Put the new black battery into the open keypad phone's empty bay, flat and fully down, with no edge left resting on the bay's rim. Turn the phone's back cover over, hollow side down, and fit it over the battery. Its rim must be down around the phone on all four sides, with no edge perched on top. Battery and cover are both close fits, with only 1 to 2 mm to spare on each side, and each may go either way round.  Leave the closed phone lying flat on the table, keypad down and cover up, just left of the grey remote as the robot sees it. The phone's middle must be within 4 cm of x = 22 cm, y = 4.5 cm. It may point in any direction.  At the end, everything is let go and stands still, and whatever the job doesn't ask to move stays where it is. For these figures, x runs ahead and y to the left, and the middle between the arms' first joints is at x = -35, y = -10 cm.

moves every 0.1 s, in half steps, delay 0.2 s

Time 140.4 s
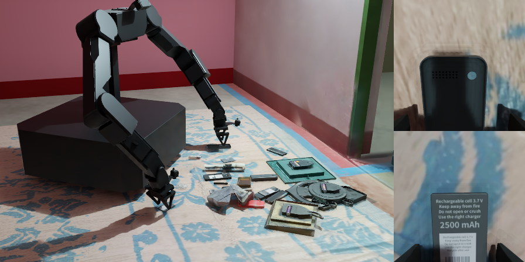C520 R468717631516597518577499436056e424604605 L534713790514599502510500400072e495603819

R503508503
R507504503
R505502503
R505500503
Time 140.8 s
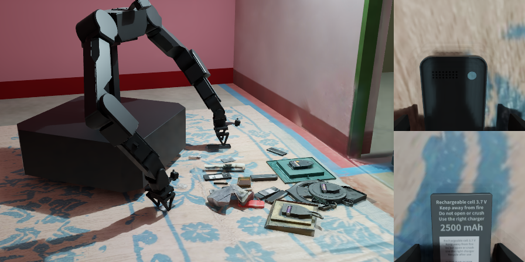C520 R468718631515597518577500436056e425605606 L534713790514599502510500400072e495603819

R505498505
R505498505
R505498505
R505498505
R505498505
R503500505
R503500505
R506496499
R509490494500502498500
R505492495
R503494495
R503494497
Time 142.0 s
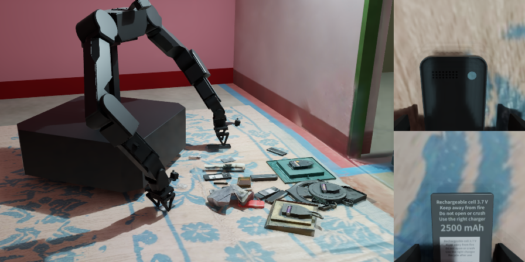C520 R467719631515597518577500436056e425605606 L534713790514599502510500400072e495603819

R503494497
R503494497
R503494497
R504496501
R504496501
R502498500
hold
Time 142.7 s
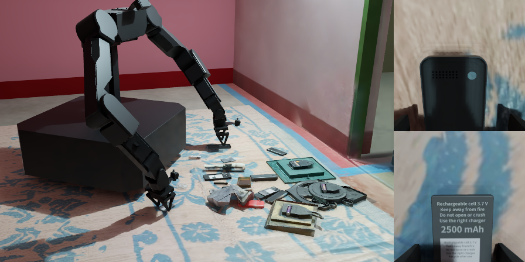C520 R468719631515597518577500436056e425605606 L534713790514599502510500400072e495603819

hold
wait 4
R501498498498500500476
R501500498498500500476
R502498501500500500486
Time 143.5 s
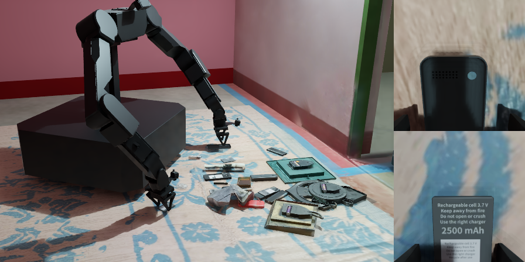C520 R468718631515597518577500436051e425605606 L534713790514599502510500400072e495603819

R502500500500500500493
R502500501500500500493
R502500500500500500493
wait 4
R500468500
R500436500
R516430525504508499490
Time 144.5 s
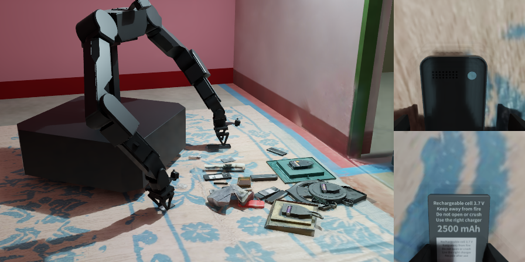C520 R468718631514597517577500436039e424604605 L534713790514599502510500400072e495603819

R533448552504516499490
R524474558506508499504
R525486578508506500500
R523492573503514505500
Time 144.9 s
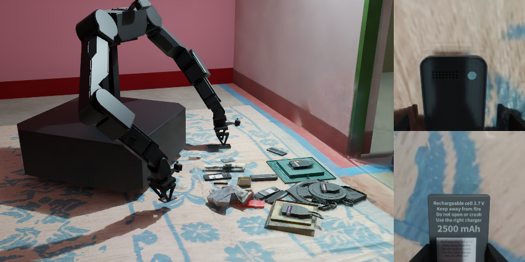C520 R471707631515598514571499429039e421600601 L534713790514599502510500400072e495603819

R523492569506512501490
R519496580508508500490
R514500577505512505504
R518500576505512505500
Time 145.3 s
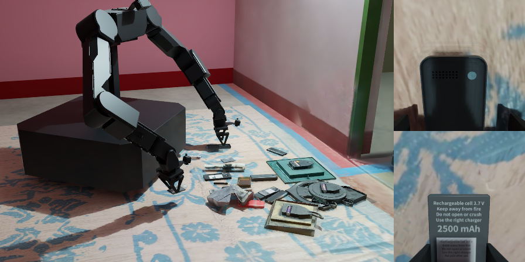C520 R478704641516598513564500423039e424603604 L534713790514599502510500400072e495603819

R525498587507510503500
R524500583505512505490
R519500582507512504490
R522500585507512503504
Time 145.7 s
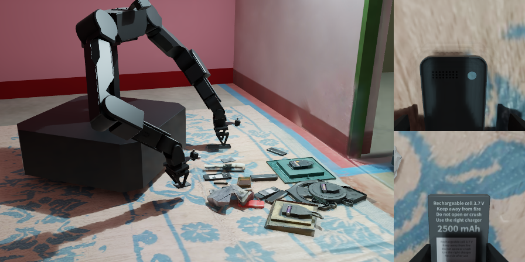C520 R483704651515598512557501418039e427608609 L534713790514599502510500400072e495603819

R521502581505512505500
R522504583505512505500
R525506580505512505490
R524510576503514505490
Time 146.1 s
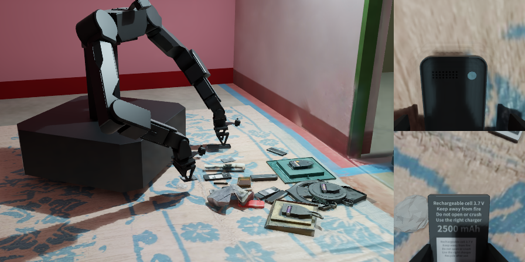C520 R491702665515598512548504412039e433614617 L534713790514599502510500400072e495603819

R522514565501516506504
R522514567503516505500
R522516567502516508500
R516518560502514508490
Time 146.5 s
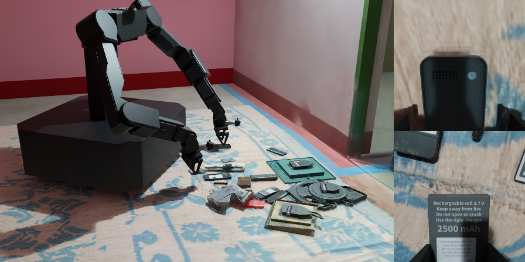C520 R498701679515598512539505408039e439619627 L534713790514599502510500400072e495603819

R519518563502514508490
R522518557502518508504
R519518547501514506500
R518518539501512506500
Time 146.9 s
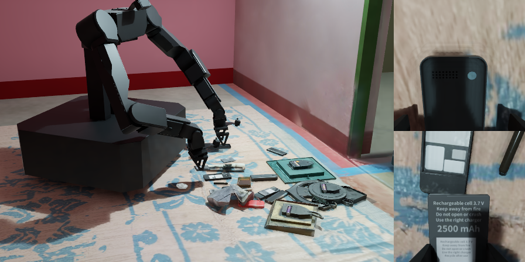C520 R504703690514598512529507405039e445623638 L534713790514599502510500400072e495603819

R516524525499514506500
R513526521499512506500
R511520522501510504500
R510516514501508504500
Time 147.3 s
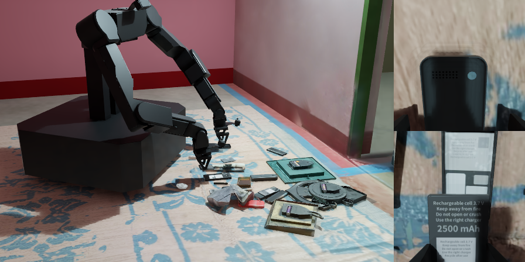C520 R509705698512599512521509403039e449625647 L534713790514599502510500400072e495603819

R507516504499506504500
R507518496
R507516494
R507516494
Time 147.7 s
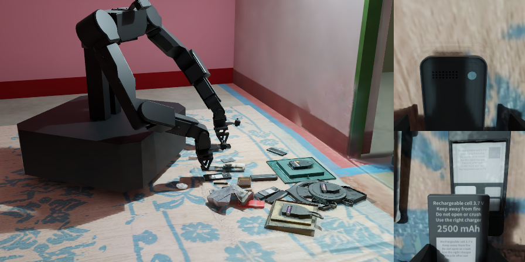C520 R511708700511599511516509402039e452625652 L534713790514599502510500400072e495603819

R505516497
R506512499
R502508500
R500504500
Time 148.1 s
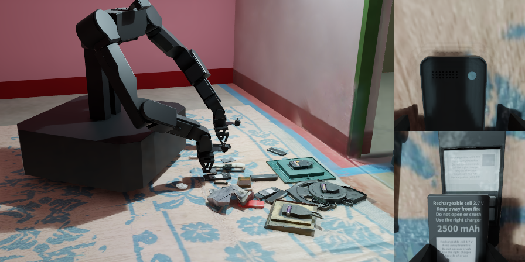C520 R512710699511599511516509402039e453624654 L534713790514599502510500400072e495603819

hold
R499502502
R499502502
hold
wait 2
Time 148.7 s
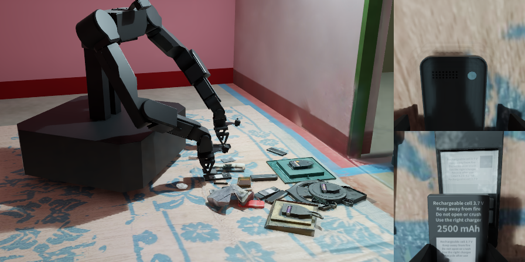C520 R512711699510599511516509402039e454624654 L534713790514599502510500400072e495603819

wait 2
R507504504
R514506507500500498500
R518504506
R517502502
R515506494
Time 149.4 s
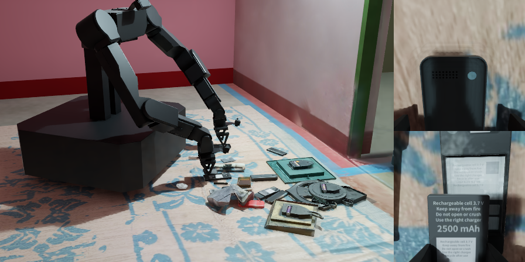C520 R513712701511599511516509402039e455624656 L534713790514599502510500400072e495603819

R514508490
R514510490
R510506491
R505502495
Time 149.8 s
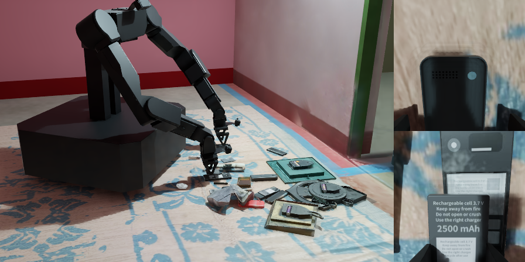C520 R516713701511599511516509402039e457623659 L534713790514599502510500400072e495603819

hold
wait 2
R503504497
R507506494502502500500
R509506494
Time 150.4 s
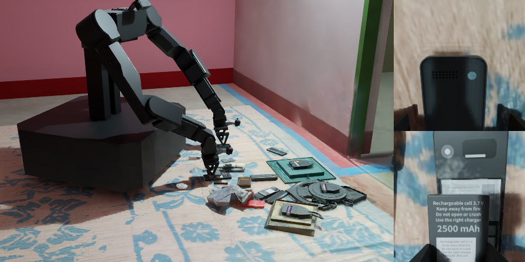C520 R517714700511599511516509402039e458622660 L534713790514599502510500400072e495603819

R509506494
R509504494
R507502496
R507500494
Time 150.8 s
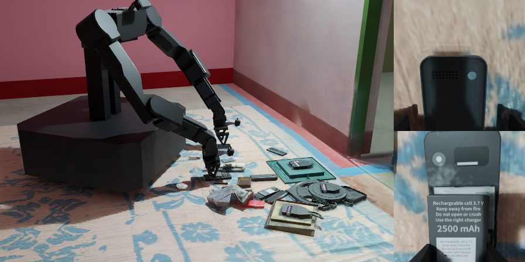C520 R518715699511599512515510402039e460622661 L534713790514599502510500400072e495603819

R507500496
R508500498
R508500498
R505500497
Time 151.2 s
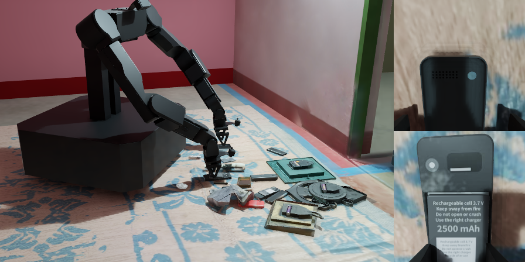C520 R519715698511599511515510402039e461621661 L534713790514599502510500400072e495603819

hold
hold
hold
hold
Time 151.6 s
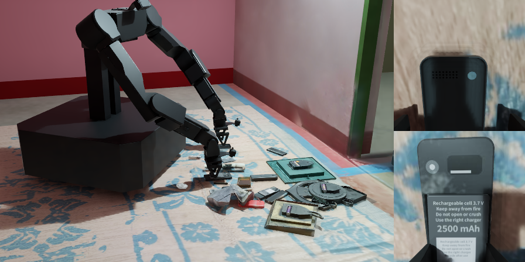C520 R520715698511599511515510402039e461620662 L534713790514599502510500400072e495603819

R500498500500500500515
R500498502500500500515
R500498502500500498511
hold
hold
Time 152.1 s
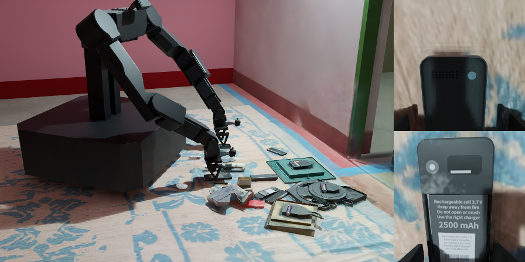C520 R520715698511599511515510402052e461620662 L534713790514599502510500400072e495603819

hold
hold
R499488502
R498478500
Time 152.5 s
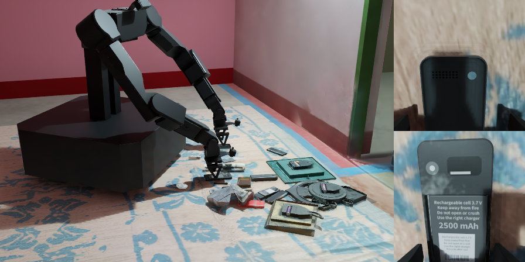C520 R521715698511599511515510402052e461620661 L534713790514599502510500400072e495603819

R492444502502498500522
R482424492500498500522
R491444498503496495514
R493478514505494495500
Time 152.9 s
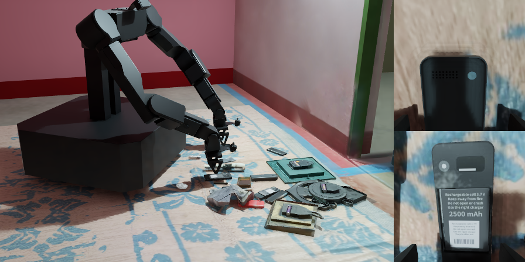C520 R520707698510599511513509401066e460621658 L534713790514599502510500400072e495603819

R491504513
R490506509
R491508504
R491508504
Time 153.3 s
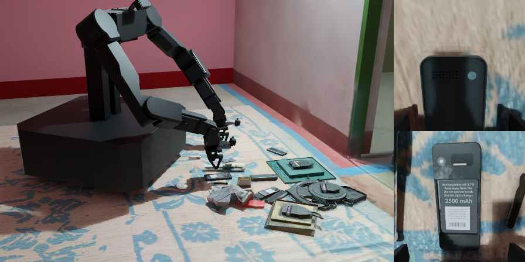C520 R520702697512599512515510402073e457621651 L534713790514599502510500400072e495603819

R493506504
R497502503
hold
hold
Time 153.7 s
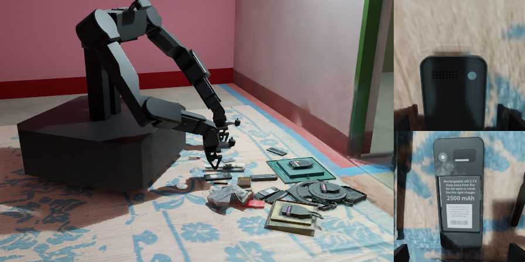C520 R519703697512599512515510402073e457621651 L534713790514599502510500400072e495603819

R501498498e501498496
R506494490505496495500e499492480
R513484476514490489500e499482453
R513472460521486485500e497470427
R519460426522486478500e495454400
R518440422527486475500e492442389
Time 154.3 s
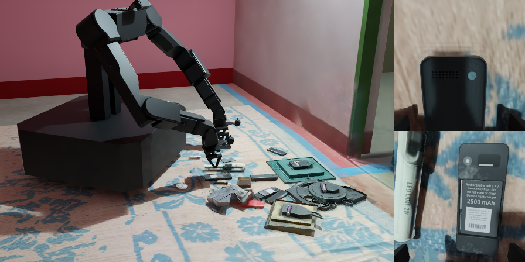C520 R519701700515596522522519404073e456620647 L534713790514599502510500400072e495603819

R505422435535484475500e485432386
R490404441542486476500e477424386
R480388433546492479500e466416385
R471370429553500479500e455408387
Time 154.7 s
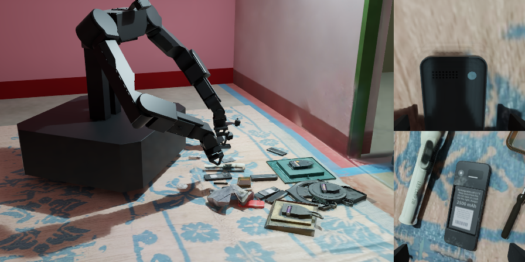C520 R520690690527583548535538414073e453610627 L534713790514599502510500400072e495603819

R466356426555508479500e448406395
R460348425554512483500e441406407
R460346425554516485500e438410420
R466350426550520484500e439416434
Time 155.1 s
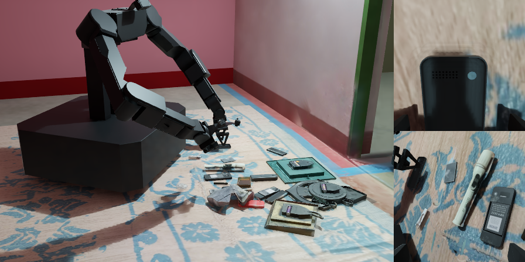C520 R516667680538557573541560432073e446596609 L534713790514599502510500400072e495603819

R470366427544522487500e442426448
R476384434539520491500e450438461
R483412446529518493500e461454472
R490446465516512496500e475470483
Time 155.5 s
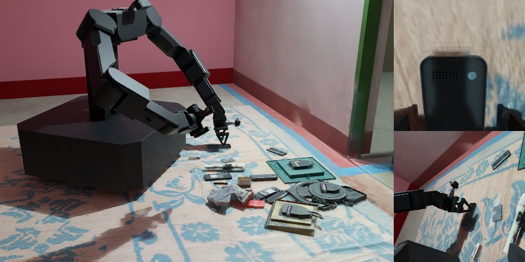C520 R509635664556518581540580455073e433579595 L534713790514599502510500400072e495603819

R494474485506504499500e488484493
R501488494
R504490493
R504492493
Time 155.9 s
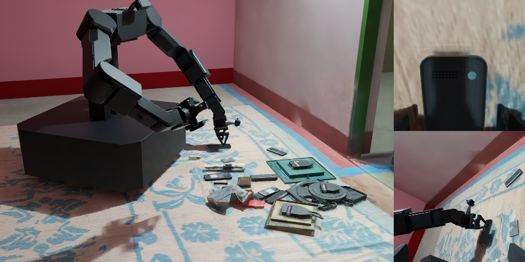C520 R506627659561508579540583461073e428575592 L534713790514599502510500400072e495603819

R506492492
R506492492
R504492493
R503496495
R499500496
hold
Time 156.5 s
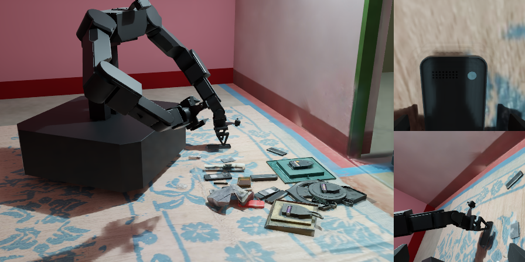C520 R507626659561508579540583461073e429574592 L534713790514599502510500400072e495603819

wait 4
L497510503
L495518505
L492522510
L489520505
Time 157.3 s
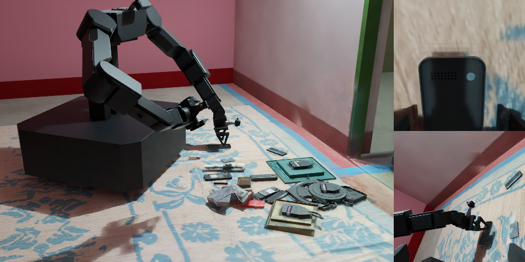C520 R507626659561508579540583461073e428574592 L535713790515599501509500400072e495603819

L492518500
L495518497
L495520497
L493520497
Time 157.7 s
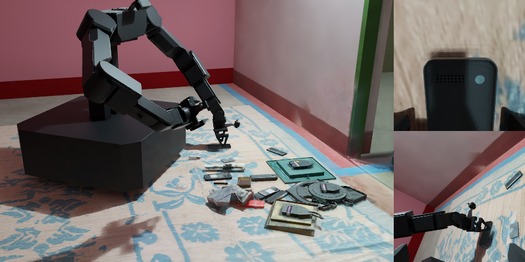C520 R507626659561508579540583461073e428574592 L534716791514599501510500400072e495605818

L494520499
L492514502
L494510501
L494506501
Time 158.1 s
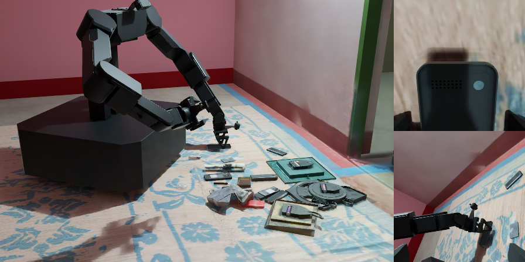C520 R507626659561508579540583461073e428574592 L534718791514599501510500401072e495606816

L494506501
L494506499
L494506499
L494506499
L498504499
hold
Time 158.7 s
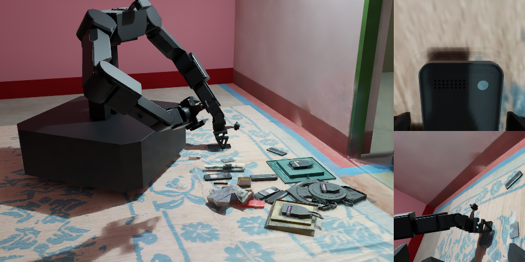C520 R507626659561508579540583461073e428574592 L534719791514599502510500401072e495607816

hold
hold
L500500500500502498471
L500500500500502498471
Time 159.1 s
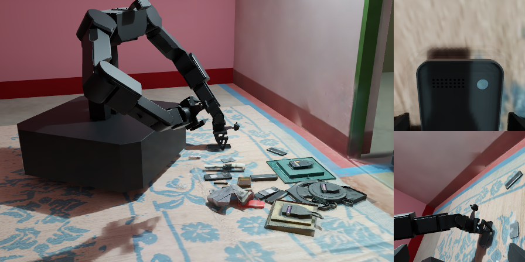C520 R507626659561508579540583461073e428574592 L534719791514599502510501400072e494607816

L498500500500500500482
L498498500500500500492
L498498500500500500492
L498500500500500500492
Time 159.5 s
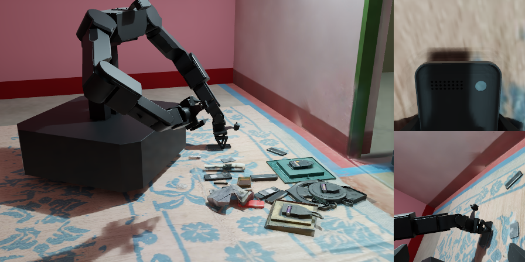C520 R507626659561508579540583461073e428574592 L534719791515599502509500400052e494606817

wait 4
L498460499
L498420500
L505400478481508496490
L513404458465512492490
L509416432461512491490
L496428425461512493490
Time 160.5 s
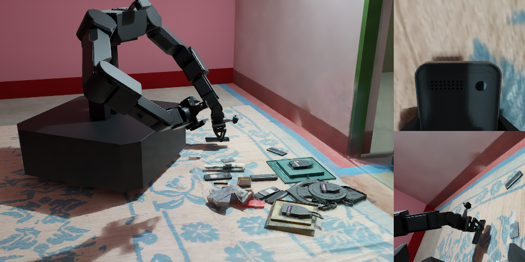C520 R507626659561508579540583461073e428574592 L532707791515599497507496400052e493599825

L493434419462512495490
L498432422463510492490
L502432421463510492490
L499432420463510492490
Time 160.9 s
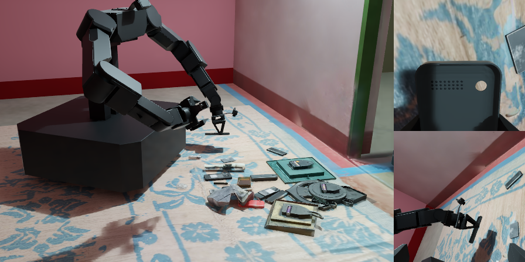C520 R507626659561508579540583461073e428574592 L531695777517594470498470405052e491593832

L499432416463510492490
L498432412463512492490
L497432410463512492490
L498430406463510492490
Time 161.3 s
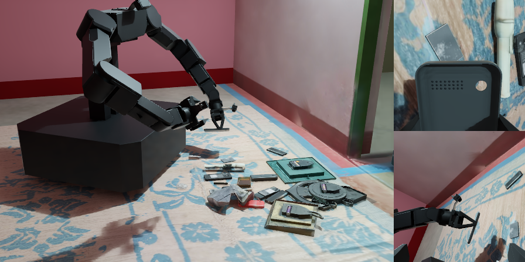C520 R507626659561508579540583461073e428574592 L529684760518582446490447416052e489592834

L494430397461510493490
L489430383459512493490
L488430382460512495490
L492428387460512495490
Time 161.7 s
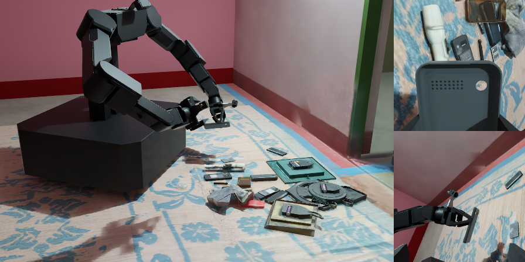C520 R507626659561508579540583461073e428574592 L528672744517566427481430432051e489594833

L496426390461512491490
L499426391461510491490
L501426393461510493490
L508426393461510491490
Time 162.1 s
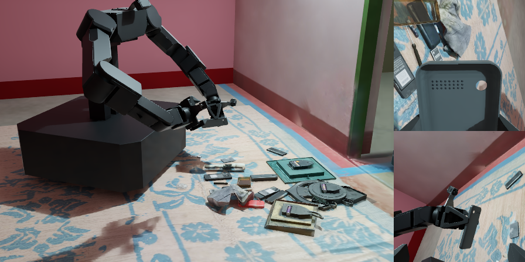C520 R507626659561508579540583461073e428574592 L523661724511545411474415454051e490601827

L515428400463508490490
L517434406465508490490
L516436410463508490490
L516438410463508490490
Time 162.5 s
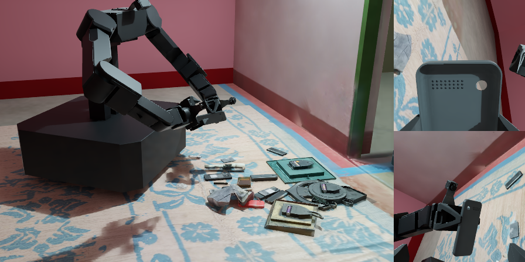C520 R507626659561508579540583461073e428574592 L520648704504519402468407480051e491609816

L516442414465508492490
L515442416467508491490
L518444420465506492490
L516442422465506492490
